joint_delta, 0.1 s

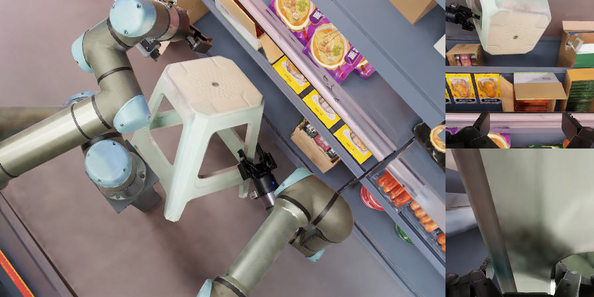R joints 102 14 85 -278 -27 30, 384 155 -217, 26 97 -1, -82 23 52, 72. L joints 73 -127 113 -104 -82 -14, 370 375 425, 48 2 -88, -1 100 2, 88. Camera 66 -86 1655, 13 16 -98, 77 -64 0

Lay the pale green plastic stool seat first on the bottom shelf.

R501527475481489570462
